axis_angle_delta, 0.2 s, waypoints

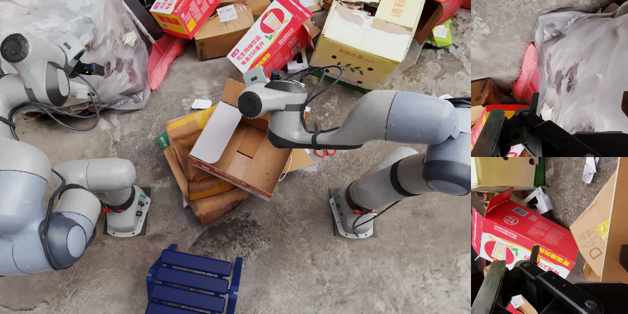R 327 -121 352, 64 -31 -70, -63 30 -71, 87. L 352 530 407, 49 0 -87, 1 100 1, 87. Camera -302 19 1228, 38 0 -92, 1 -100 0

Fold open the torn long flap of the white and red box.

right position: -2.7 1.4 0.3; rotation: 0.86 0.42 0.30 0.6; gripper: 5.0
left position: 0.0 0.0 0.0; gripper: 8.8
